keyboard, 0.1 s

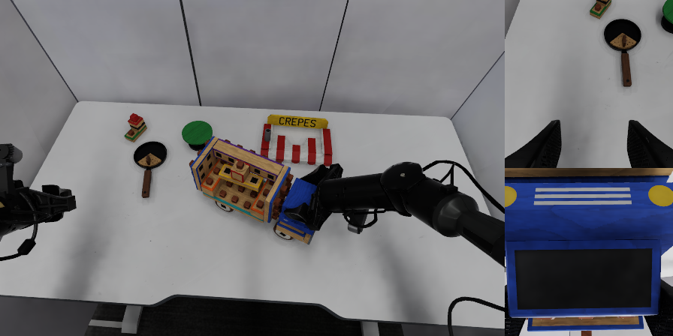R 94 550 298, -63 71 31, -45 -1 -89, 74. L -338 444 242, -7 77 63, 100 1 10, 46. Camera 695, 0 83 56, 100 0 0

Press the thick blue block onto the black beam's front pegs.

R> w2 x41
